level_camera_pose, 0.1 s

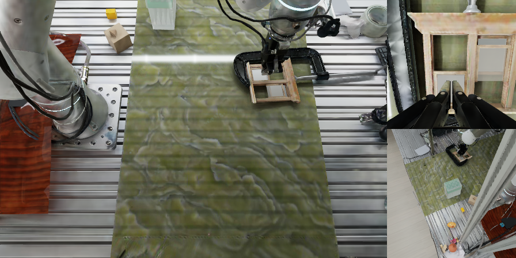R 225 780 486, 0 100 0, 9 0 -100, 0. Camera 818, 0 94 35, 100 0 0
R556695372500600500509500400000

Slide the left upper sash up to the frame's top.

R556697371500600500509500400000
